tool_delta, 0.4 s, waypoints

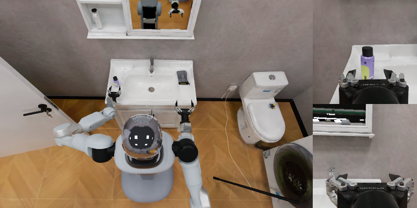R 221 1044 572, 3 -2 100, 100 -2 -3, 101. L -333 1244 805, 2 21 98, 100 0 -2, 72. Camera 1269, 2 89 45, 100 -2 0

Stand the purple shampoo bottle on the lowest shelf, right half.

L501497567501500500498
